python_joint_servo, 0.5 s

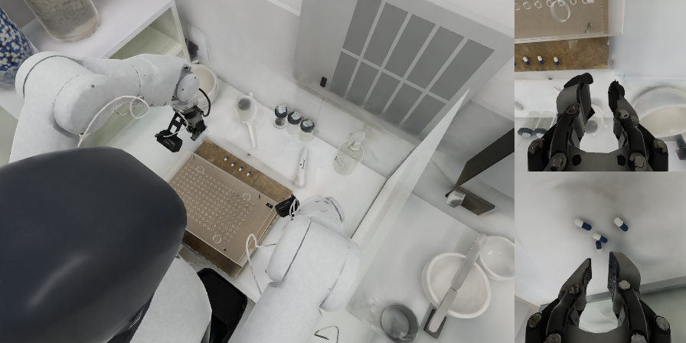R joints -136 96 94 -98 35 -22 18, 397 -193 30, -1 0 -100, 91 -41 0, 19. L joints 128 88 -84 -88 90 8 44, 455 285 139, 0 -1 -100, 0 100 -1, 19. Camera 143 -190 999, 33 24 -91, 59 -81 0
right.servo_j([-2.367, 1.680, 1.638, -1.714, 0.619, -0.384, 0.308])
right.gripper.move(0.019)
left.servo_j([2.239, 1.544, -1.471, -1.542, 1.579, 0.145, 0.764])
left.gripper.move(0.019)

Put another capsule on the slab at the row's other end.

right.servo_j([-2.411, 1.663, 1.654, -1.691, 0.606, -0.356, 0.317])
